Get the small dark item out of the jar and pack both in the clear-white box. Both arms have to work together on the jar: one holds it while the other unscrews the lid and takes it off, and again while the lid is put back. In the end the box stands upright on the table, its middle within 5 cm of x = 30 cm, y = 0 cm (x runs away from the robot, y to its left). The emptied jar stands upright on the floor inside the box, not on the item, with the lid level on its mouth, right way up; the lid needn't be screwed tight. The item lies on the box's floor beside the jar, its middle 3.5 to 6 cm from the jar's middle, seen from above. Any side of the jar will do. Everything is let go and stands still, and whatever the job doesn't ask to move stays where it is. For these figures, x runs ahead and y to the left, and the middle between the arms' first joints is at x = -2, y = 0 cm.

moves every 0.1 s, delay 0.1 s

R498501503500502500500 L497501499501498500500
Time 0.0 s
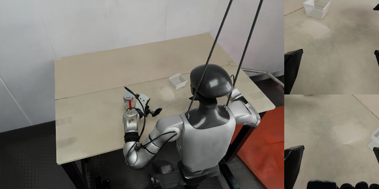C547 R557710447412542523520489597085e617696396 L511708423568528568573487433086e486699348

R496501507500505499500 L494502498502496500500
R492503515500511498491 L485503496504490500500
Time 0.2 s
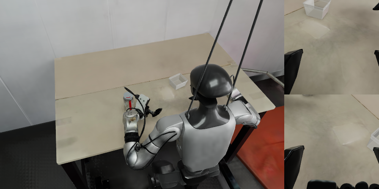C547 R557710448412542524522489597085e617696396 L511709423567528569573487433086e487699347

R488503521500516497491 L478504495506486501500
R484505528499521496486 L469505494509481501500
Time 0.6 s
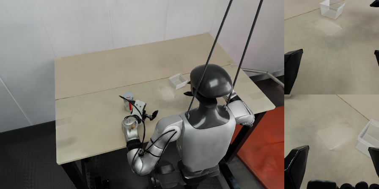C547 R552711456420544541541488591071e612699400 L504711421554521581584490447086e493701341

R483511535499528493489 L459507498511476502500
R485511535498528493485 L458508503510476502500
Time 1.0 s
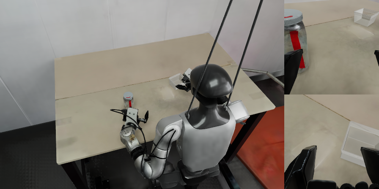C547 R544713469440548564567487573051e597702407 L490714421527510596596495473086e502705339

R490510528499522492492 L467508506507481501500
R494507520500516494494 L476506504505487501500
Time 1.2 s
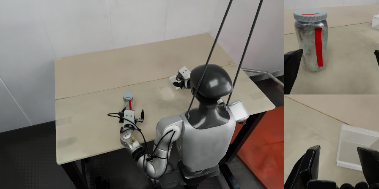C547 R541715475455552573579484560042e587701410 L482715424511503599599497489086e505708342

R496504515500511495500 L484505502503491501500
R500500509501506497500 L493502501501496501500
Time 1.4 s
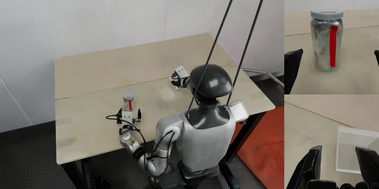C547 R541717477461554575582483555040e583701411 L479716424506501600600497494086e505709343

R498496504502502498500 L498501501
R497495501
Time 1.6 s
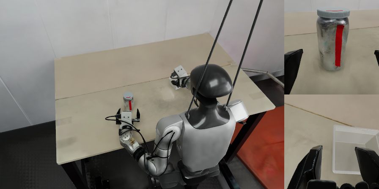C547 R541717478465555576584482552040e582700411 L478716424503501600600497497086e506709344

R496494501
R495494500
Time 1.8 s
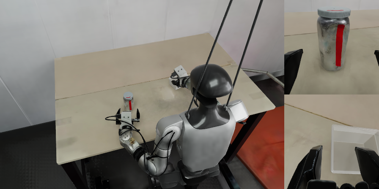C547 R542717479465555576584482551040e581700411 L478717424503501600600497497086e506709344

R495494500
R496495500
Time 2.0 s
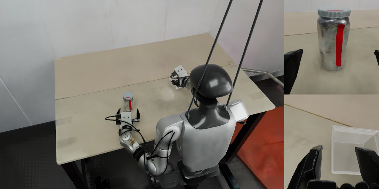C547 R541717479465554576584482551040e581700411 L478717424503501600600497497086e506709344

R497496500
R498498500
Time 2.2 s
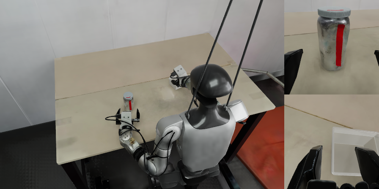C547 R541717479465554577584481551040e581700411 L478717424503501600600498497086e506709344

hold
hold
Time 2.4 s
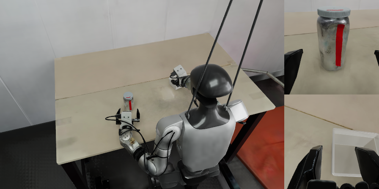C547 R540716479465553577583481552040e581700411 L478716424503501600600498497086e506709344

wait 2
R499502502 L500500503
R498503504 L499500507
R496508507 L499502516
R496513508 L498505523
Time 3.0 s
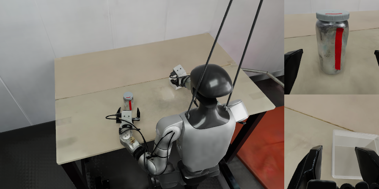C547 R540716480465553577583480551040e581700411 L478716426504500600600498496086e505709345

R495518509499500501493 L497507529
R495520510500500501493 L497508531
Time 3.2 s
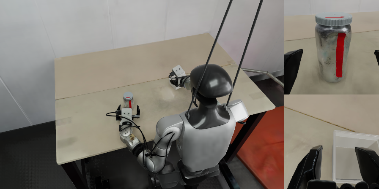C547 R539719481465553577584481551038e580699412 L478716431504499600600498496086e504710349

R496518508500500501491 L498508527498500499493
R498516506500500500494 L499508522498500499493
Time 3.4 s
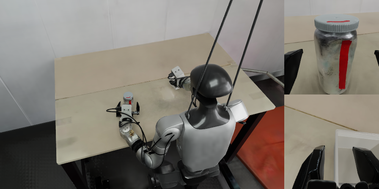C547 R538722483465553577584481551032e579699412 L477716436504499600600498496084e503711353

R499511503500500500495 L499506514498500499493
R499508502 L499504509
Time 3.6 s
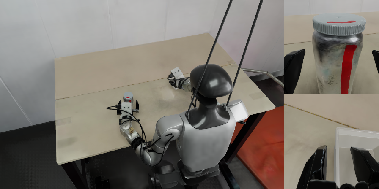C547 R538725484465553577584481551028e579699412 L477717440504500600600498496079e502711356

R499504501 L500503504
R499503500 L500502503
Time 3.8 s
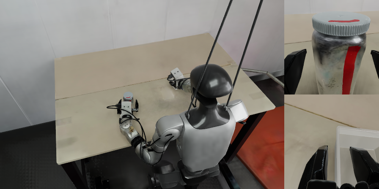C547 R538726484465553577584481551026e579699412 L477718441503500600600498497077e502711357

L500501502
L500500502
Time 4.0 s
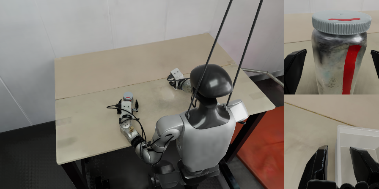C547 R538726484465553577584481551026e579699412 L477718441503501600600497497077e501711358

L500499502
L501499502
hold
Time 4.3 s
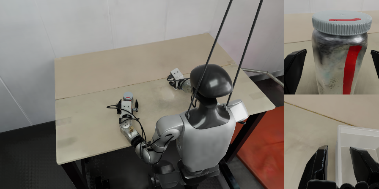C547 R538726484465553577584481551026e579699412 L477718441503501600600497497077e501711358

hold
hold
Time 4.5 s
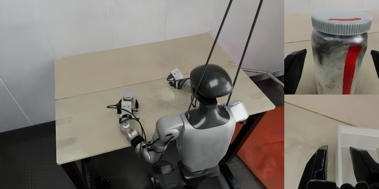C547 R538726484465553577584481551026e579699412 L477718441504501600600497496077e501711358

hold
R500500500500500500474 L500500500500500500460
R500500500500500500474 L500500500500500501460
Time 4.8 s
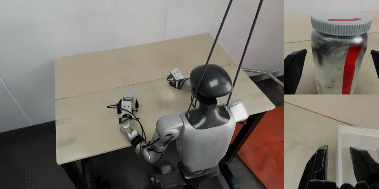C547 R538726484465553577584481551013e579699412 L477718442504501600600497496063e501711358

R500500500500500500488 L500500500500500501460
L500500500500500500460
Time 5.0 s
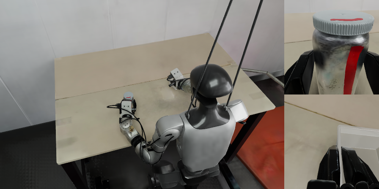C547 R538726484465553577584481551005e579699412 L477718442504501600600497496054e501711358

L500500500501500500460
L500500500501500500460
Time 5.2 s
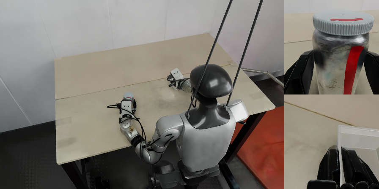C547 R538726484465553577584481551005e579699412 L477718442504501600600498496054e501711358

R500497500 L500497500
R500494499 L500494500
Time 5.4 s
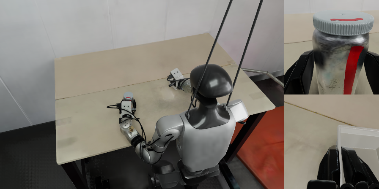C547 R538726484465553577584481551005e579699412 L477718442503501600600498497054e501711358

R497490491500497500496 L503488502501501502490
R494486485500494501496 L504485502501502505490
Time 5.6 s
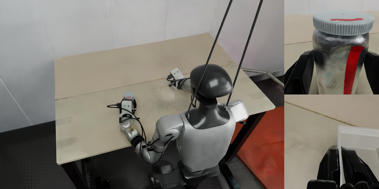C547 R538725483465553577584481551005e579699412 L477717442504500600600498496054e501711358

R488489469500488501496 L510485505503504511490
R484495457499484500496 L515487508505506517490
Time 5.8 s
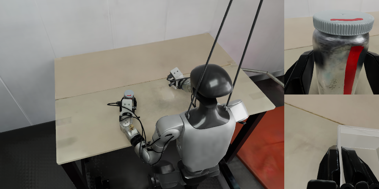C547 R536723481461553576581481555005e580700411 L478714442505499600600502495054e501711358

R479497446500481500496 L519489512507508522490
R476498442500479500496 L522491513507510525490
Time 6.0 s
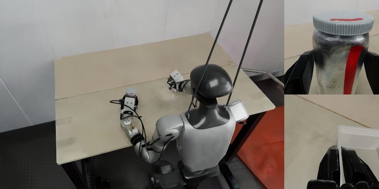C547 R534722473454553571576481562005e582703408 L481712444509497600599513491054e500711359

R476500441500478500496 L524495513507511527490
R477502442500479500496 L524496513507511527490
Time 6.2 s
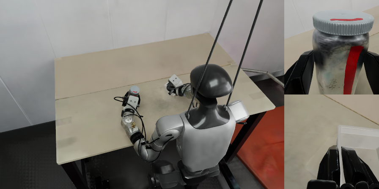C547 R529722463446553565567481572005e584705405 L484711447516495599595528486054e499711361

R482505452499483501496 L524496513508511527490
R486508462499487501496 L524496513508510527490
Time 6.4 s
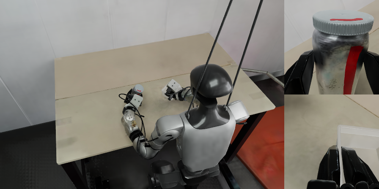C547 R525722454438553558558480579005e587706403 L489710449524493597588544481054e498710364

R492510478499492500496 L524497513508510527490
R496511488499496500496 L525497513507510526490
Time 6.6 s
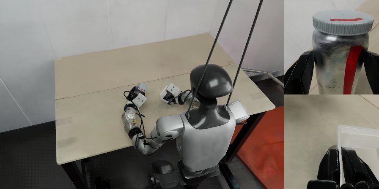C547 R523723448434553553552481583005e588707401 L492709452531493595578559479054e496709368

R500510495 L524497513507510526490
R503510498 L524496513508510526490
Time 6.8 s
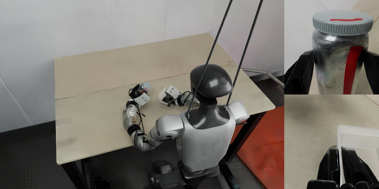C547 R522724446432552552550481585005e588707400 L497708454538495592565572477054e495708371

R503507499 L521497512507509524490
R503506499 L519498510506509521490
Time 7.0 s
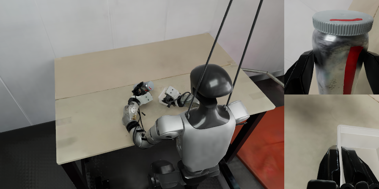C547 R522725446432552551549481585005e588708400 L500708456545497589551583477054e493706374

R503505500 L513498507504506515490
R503504500 L509498506503504510490
